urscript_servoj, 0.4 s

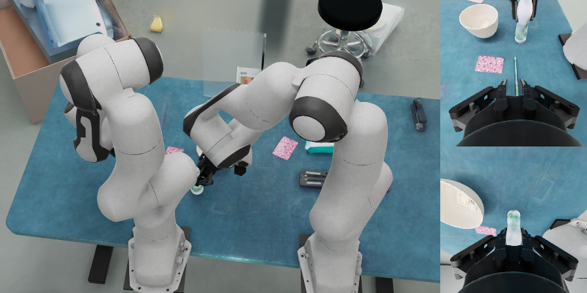R joints 50 7 16 -149 106 169 5, 203 154 78, -2 50 -87, -100 -5 0, 32. L joints 33 4 0 -162 -38 137 119, 252 333 38, -6 -53 -85, -99 11 0, 30. Camera -701 26 1492, 58 4 -81, 6 -100 0
servoj([0.8760, 0.1235, 0.2877, -2.6041, 1.8433, 2.9446, 0.0909]) # right
rq_move(159) # right
servoj([0.5729, 0.0647, -0.0059, -2.8266, -0.6651, 2.3978, 2.0749]) # left
rq_move(165) # left

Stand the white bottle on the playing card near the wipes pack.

servoj([0.8344, -0.0512, 0.2748, -2.6955, 1.4699, 2.8760, 0.4503]) # right
rq_move(255) # right
rq_move(164) # left
